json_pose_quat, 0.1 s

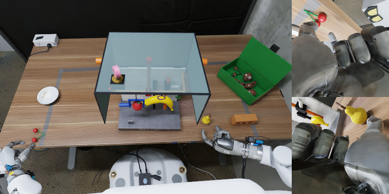R 330 -301 35, 97 17 -17, 15 -98 -12, 59, tips -69 -132 231, -68 -203 231, -28 -145 132, -7 -147 129, 13 -153 122. L 308 541 51, 55 -10 -83, 16 99 -1, 32, tips -68 147 218, -68 188 219, -33 152 123, -12 153 120, 8 160 113. Camera 33 31 868, 51 -3 -86, -7 -100 0
{"right": {"position": [0.330, -0.301, 0.035], "rotation": [0.093, -0.765, -0.019, -0.637], "gripper": 0.059, "thumb": [-0.069, -0.132, 0.231], "index": [-0.068, -0.203, 0.231], "middle": [-0.028, -0.145, 0.132], "ring": [-0.007, -0.147, 0.129], "little": [0.013, -0.153, 0.122]}, "left": {"position": [0.308, 0.541, 0.051], "rotation": [0.291, 0.077, 0.953, -0.027], "gripper": 0.032, "thumb": [-0.068, 0.147, 0.218], "index": [-0.068, 0.188, 0.219], "middle": [-0.033, 0.152, 0.123], "ring": [-0.012, 0.153, 0.120], "little": [0.008, 0.160, 0.113]}}

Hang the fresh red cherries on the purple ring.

{"right": {"position": [0.332, -0.308, 0.033], "rotation": [0.088, -0.757, -0.036, -0.646], "gripper": 0.058}, "left": {"rotation": [0.292, 0.077, 0.953, -0.027], "gripper": 0.035}}
